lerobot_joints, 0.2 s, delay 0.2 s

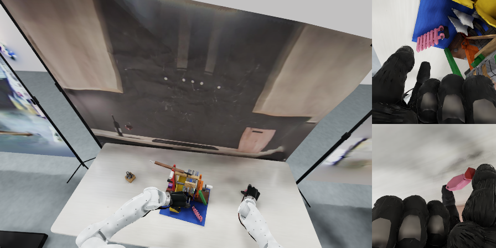R joints -68 -40 40 -66 -1 29 -25, 528 -467 18, 57 33 -75, -52 85 -3, 39, tips -13 -113 187, -11 -167 184, -4 -125 121, 9 -127 111, 20 -126 101. L joints 63 -50 -44 -120 41 -23 -43, 315 -13 196, -42 -28 -87, 65 -75 -7, 20, tips 5 125 184, -1 163 183, 1 125 124, 13 124 111, 23 124 101. Camera -57 -39 1274, 71 3 -71, 5 -100 1
{"right_j1.pos": -68.3, "right_j2.pos": -40.2, "right_j3.pos": 39.7, "right_j4.pos": -66.1, "right_j5.pos": -0.7, "right_j6.pos": 29.4, "right_j7.pos": -24.9, "right_grip.pos": 41, "right_thumb_x.pos": -13.2, "right_thumb_y.pos": -113.4, "right_thumb_z.pos": 186.8, "right_index_x.pos": -10.7, "right_index_y.pos": -167.4, "right_index_z.pos": 183.7, "right_middle_x.pos": -3.8, "right_middle_y.pos": -124.9, "right_middle_z.pos": 120.6, "right_ring_x.pos": 8.8, "right_ring_y.pos": -127.4, "right_ring_z.pos": 110.5, "right_little_x.pos": 19.9, "right_little_y.pos": -125.6, "right_little_z.pos": 100.6, "left_j1.pos": 63.2, "left_j2.pos": -50.1, "left_j3.pos": -43.6, "left_j4.pos": -119.8, "left_j5.pos": 40.8, "left_j6.pos": -22.8, "left_j7.pos": -42.6, "left_grip.pos": 21, "left_thumb_x.pos": 4.6, "left_thumb_y.pos": 125.1, "left_thumb_z.pos": 183.8, "left_index_x.pos": -1.0, "left_index_y.pos": 163.2, "left_index_z.pos": 182.6, "left_middle_x.pos": 1.1, "left_middle_y.pos": 124.5, "left_middle_z.pos": 123.9, "left_ring_x.pos": 12.9, "left_ring_y.pos": 124.4, "left_ring_z.pos": 111.1, "left_little_x.pos": 23.2, "left_little_y.pos": 123.7, "left_little_z.pos": 101.0}

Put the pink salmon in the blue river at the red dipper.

{"right_j1.pos": -68.7, "right_j2.pos": -35.6, "right_j3.pos": 40.8, "right_j4.pos": -73.4, "right_j5.pos": 0.8, "right_j6.pos": 33.1, "right_j7.pos": -23.5, "right_grip.pos": 0, "right_thumb_x.pos": -13.3, "right_thumb_y.pos": -113.4, "right_thumb_z.pos": 186.8, "right_index_x.pos": -10.9, "right_index_y.pos": -167.7, "right_index_z.pos": 183.8, "right_middle_x.pos": -3.8, "right_middle_y.pos": -124.9, "right_middle_z.pos": 120.6, "right_ring_x.pos": 8.8, "right_ring_y.pos": -127.4, "right_ring_z.pos": 110.5, "right_little_x.pos": 19.8, "right_little_y.pos": -125.6, "right_little_z.pos": 100.5, "left_j1.pos": 60.0, "left_j2.pos": -42.6, "left_j3.pos": -48.8, "left_j4.pos": -121.5, "left_j5.pos": 33.7, "left_j6.pos": -25.5, "left_j7.pos": -46.3, "left_grip.pos": 25, "left_thumb_x.pos": 5.2, "left_thumb_y.pos": 125.5, "left_thumb_z.pos": 183.5, "left_index_x.pos": -0.8, "left_index_y.pos": 162.7, "left_index_z.pos": 182.3, "left_middle_x.pos": 1.2, "left_middle_y.pos": 124.5, "left_middle_z.pos": 124.0, "left_ring_x.pos": 12.8, "left_ring_y.pos": 124.4, "left_ring_z.pos": 111.1, "left_little_x.pos": 23.3, "left_little_y.pos": 123.7, "left_little_z.pos": 101.2}
